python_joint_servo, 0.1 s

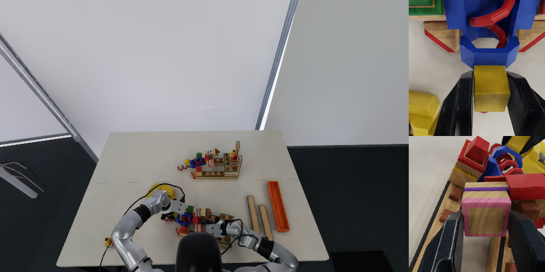R joints -31 -64 36 -38 23 22 32, 226 -11 102, 24 82 -52, 91 -1 42, 31. L joints -101 61 -102 7 -36 13 -62, 293 118 76, -7 -25 -97, -96 29 -1, 23. Camera -64 -9 1015, 67 -3 -74, -4 -100 0
right.servo_j([-0.542, -1.112, 0.631, -0.670, 0.404, 0.378, 0.555])
right.gripper.move(0.031)
left.servo_j([-1.757, 1.070, -1.788, 0.118, -0.631, 0.221, -1.080])
left.gripper.move(0.023)

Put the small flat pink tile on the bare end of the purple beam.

right.servo_j([-0.523, -1.145, 0.605, -0.683, 0.423, 0.360, 0.563])
right.gripper.move(0.019)
left.servo_j([-1.741, 1.068, -1.803, 0.111, -0.627, 0.223, -1.077])
left.gripper.move(0.012)
